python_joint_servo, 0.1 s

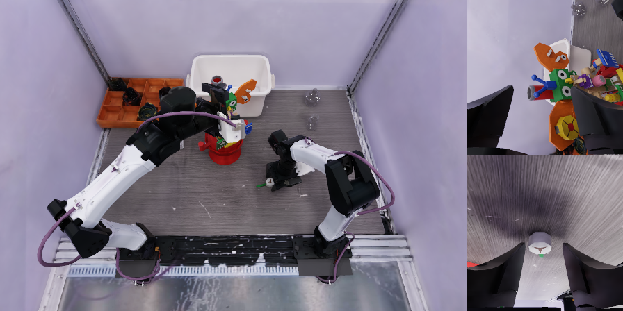R joints 24 98 58 -50 1 100, 246 -153 23, 0 -2 -100, -97 -26 0, 57. L joints -44 77 87 -25 6 70, 322 25 403, 63 -74 -26, -44 -6 -90, 85. Camera -171 7 968, 49 -1 -87, -1 -100 0
right.servo_j([0.418, 1.715, 1.005, -0.879, 0.017, 1.746])
right.gripper.move(0.057)
left.servo_j([-0.759, 1.345, 1.512, -0.433, 0.111, 1.219])
left.gripper.move(0.085)

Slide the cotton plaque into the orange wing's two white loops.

right.servo_j([0.411, 1.734, 1.007, -0.855, 0.026, 1.738])
right.gripper.move(0.056)
left.gripper.move(0.086)
